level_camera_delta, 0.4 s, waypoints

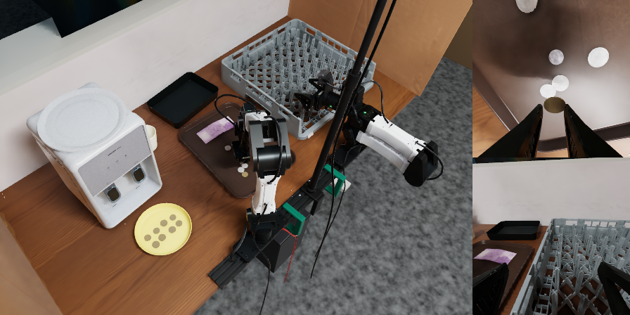R 259 946 1023, -78 8 63, 63 2 78, 93. L 39 1075 788, -11 99 10, 97 8 25, 22. Camera 1134, 1 80 60, 100 -1 0

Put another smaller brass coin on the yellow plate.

R500500500500500500500 L401493378494515495496
